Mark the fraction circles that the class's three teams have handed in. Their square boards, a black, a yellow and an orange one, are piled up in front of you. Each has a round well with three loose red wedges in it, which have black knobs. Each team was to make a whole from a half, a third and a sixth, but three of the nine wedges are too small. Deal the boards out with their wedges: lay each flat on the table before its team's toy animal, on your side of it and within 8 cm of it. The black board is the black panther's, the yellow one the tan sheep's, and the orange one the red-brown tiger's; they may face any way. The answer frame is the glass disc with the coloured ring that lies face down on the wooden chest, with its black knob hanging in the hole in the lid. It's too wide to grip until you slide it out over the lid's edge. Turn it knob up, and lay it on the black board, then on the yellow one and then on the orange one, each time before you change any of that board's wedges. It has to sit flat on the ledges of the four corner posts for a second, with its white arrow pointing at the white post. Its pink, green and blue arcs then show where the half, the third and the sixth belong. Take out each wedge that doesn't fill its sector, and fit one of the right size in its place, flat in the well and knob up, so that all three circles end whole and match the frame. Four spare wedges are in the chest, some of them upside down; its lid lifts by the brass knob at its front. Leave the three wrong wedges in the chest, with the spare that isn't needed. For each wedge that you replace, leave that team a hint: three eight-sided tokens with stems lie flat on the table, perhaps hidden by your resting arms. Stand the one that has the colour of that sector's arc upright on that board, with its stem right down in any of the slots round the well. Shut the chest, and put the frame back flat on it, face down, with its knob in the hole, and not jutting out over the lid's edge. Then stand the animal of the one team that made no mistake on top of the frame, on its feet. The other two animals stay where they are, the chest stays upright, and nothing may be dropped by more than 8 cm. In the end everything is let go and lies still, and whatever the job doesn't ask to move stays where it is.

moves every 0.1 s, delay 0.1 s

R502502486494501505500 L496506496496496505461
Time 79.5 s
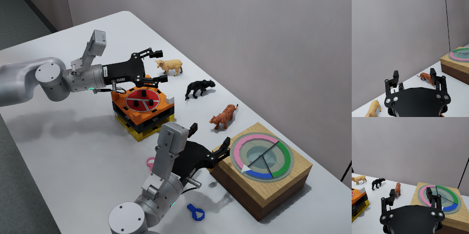C545 R519642381557499582582494443071e431647264 L494635430598491515516522404071e350646408

R504503473489502510500 L491511492492491509461
R506498465487503511500 L488511486490490510472
R505499464486503511500 L488512485490490510490
R505498464487503511500 L489511485490490510500
R506498465487503510500 L489512484489490510500
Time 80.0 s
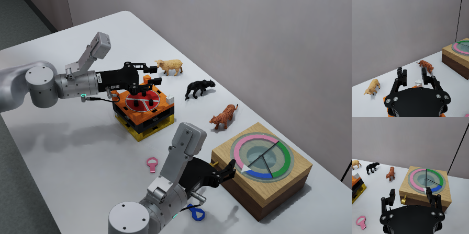C545 R521645367557527577581498441071e432645257 L489641427594511531529514405033e349648400

R505497480493502505500 L489511485489490510500
R503495494 L489511485490490510500
L490511485490490509500
L490511485489489509500
L491511486490490509500
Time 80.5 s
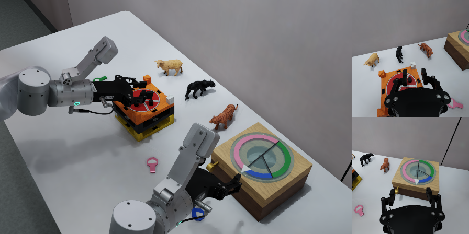C545 R522645360557538573580498440071e434643255 L483648422582535545546505411032e354651387

L493508488491492507500e515499485
L494507491493494506500e512499495
L498501496498497503500
L499501496497497503500
L497504496496496504500
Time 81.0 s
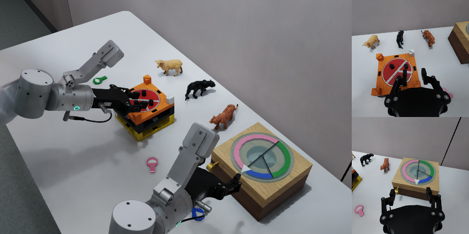C545 R522645360557537573580498439071e434643255 L479652417572549549555501417032e360651379

L497504495496496503500e507499502
L496505495496496504500e506499507
L497504497498497504500
L499502497498498502500
L500502497
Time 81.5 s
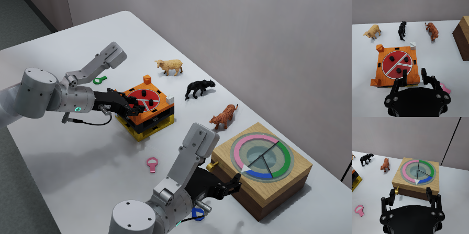C545 R522645360557537573580498439071e434643255 L477654416566556550561500421032e363651377

Le501500504
Le500500506
hold
hold
hold
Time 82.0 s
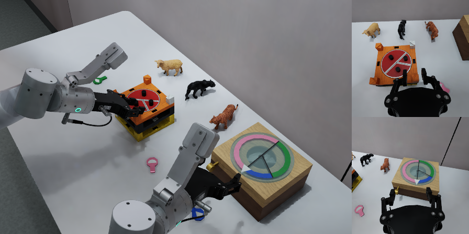C545 R522645360557537573580498439071e434643255 L477654415565557550561500421032e364651377

hold
L500506499
L500511499
L499513498
L499511498e497500517
L499508499e498500520
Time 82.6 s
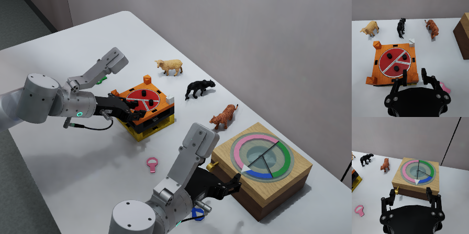C545 R522645360557537573580498439071e434643255 L478658414565557550561499421032e362651379

L500505502501500501500
L500506501
L500508499
L500507499e498499512
L499505500e499499511
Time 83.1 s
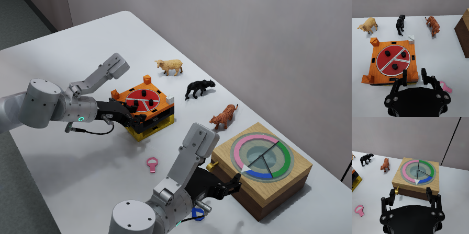C545 R522645360557537573580498439071e434643255 L478661414565558550562499421032e361651383

L499501502
hold
hold
L500500500501499500468
L500500500501499500468
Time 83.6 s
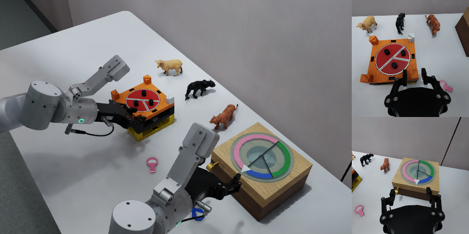C545 R522645360557537573580498439071e434643255 L477662414565557550562500421027e361651386

L500500499500500500479
L500500500500500500485
L500500500500500500485
L500500500500500500485
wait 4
L501497500
L501494500
L502488500
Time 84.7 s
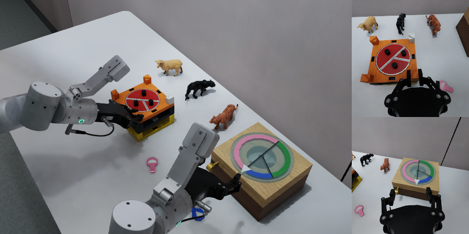C545 R522645360557537573580498439071e434643255 L477661414564558551562500421016e362651386

L502483501
L511478494500501499490
L519477485500502499490e524495500
L527483478500503499490e527493502
L530490478501504499490
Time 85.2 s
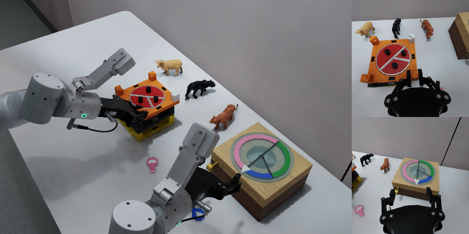C545 R522645360557537573580498439071e434643255 L482655410565558549560500420016e368650384

L528494479501504499490
L528496478500504499490
L529498477500504499490
L528499478500503499490
L525508481501503499490e519491507
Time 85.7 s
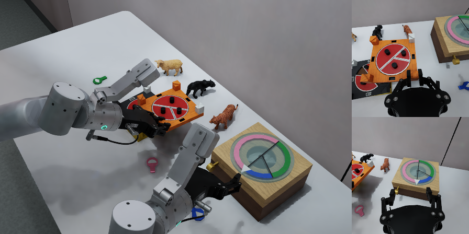C545 R522645360557537573580498439071e434643255 L496654399568558544554500416016e379646384

L524517482501503499490e515492511
L520520487502503500490
L512523493
L506525497
L503526499e501498512
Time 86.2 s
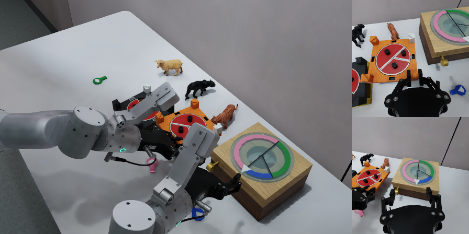C545 R522645360557537573580498439071e434643255 L505664391571557541550499414016e384643386

L501519500e503497514
L501512503
L501509503
L501510501
L500509501e502497509
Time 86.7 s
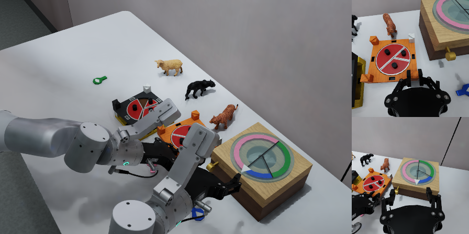C545 R522645360557537573580498439071e434643255 L506673391571558541550500414016e384643390

L500507501e503496511
L500504503
L500504502
L500503501
L501503501
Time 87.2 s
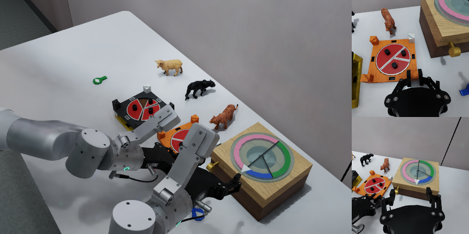C545 R522645360557537573580498439071e434643255 L505677391571558541550500414016e385642392

L502503501e504496508
L501501501e504496508
L501500501
L500500501500500500515
L500500501500500500515
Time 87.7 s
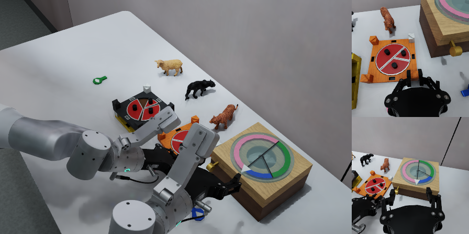C545 R522645360557537573580498439071e434643255 L506678391571557541550500414016e385641394

L500500501500500500513
hold
hold
hold
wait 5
R491503510497493500460 L501492500
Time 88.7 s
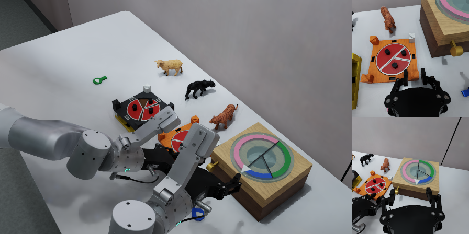C545 R522645360557537573580498439071e435642254 L506678391571557541550500414029e385641394

R482506520495486500460 L503485500
R481508523494483500471 L496476506
R482508522494484500490 L488471511499501501500
R487506517495489500500 L487476512
R489506515496490500500 L484484517
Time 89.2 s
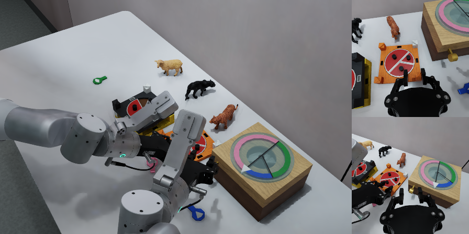C545 R514647370539543582591495459032e443639253 L503668394571558540549501413029e384641398

R487507515496489500500 L478490521499502501500e481502521
R487506516495489499500 L474490527499502502500e477502524
R492504511497493499500 L483493520
R492504510497493500500 L483495519500500501500
R489507513496490500500 L478496521499502502500
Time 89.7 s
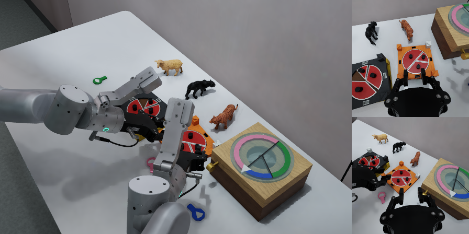C545 R507650377525548584597493475032e451636255 L495662403571560538547500412029e376642406

R488506516495488500500 L474493528499501502500
R493504510497492500500 L482496519e482504504
R493504510497493499500 L482496518499501501500e481504501
R489507513496491500500 L478497519498502502500
R487506516496489500500 L474494528499501502500
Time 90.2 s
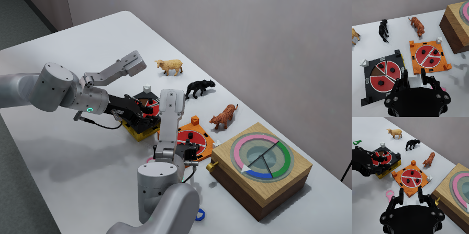C545 R501652384510553584599493492032e457633259 L485659414570562535544500410029e366642411

R492503511497492499500 L482496519
R492504511497492499500 L482496519500501501500
R489505514496490500500 L478495520499502502500
R486506517496489500500 L473493529499501502500
R492503512498493500500 L482496519
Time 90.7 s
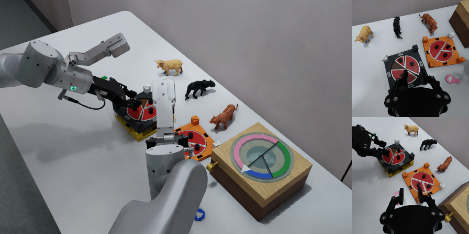C545 R495654390496558582599493510032e464630265 L474656425570564532542500409029e356640418

R492504511497492500500 L482496519500501502500
R489506514496490500500 L478496520499502502500
R486505518496489500500 L474492530500501502500e471477527
R492504511497493500500 L482497519e480479523
R490505514496490500500 L483494521501501502500
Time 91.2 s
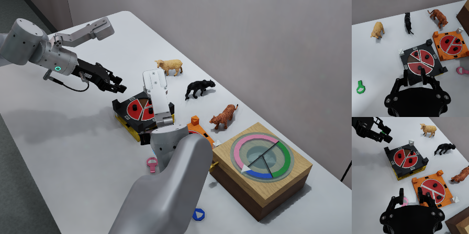C545 R489657397483562577596494526032e469627274 L465653435569566530540500408029e345634426

R484508519495486500500 L480494520
R487504517497489499500 L483495520
R490505514496491499500 L492500508e490486511
R489507514495490500500 L498502499e496488509
R488505516496489500500
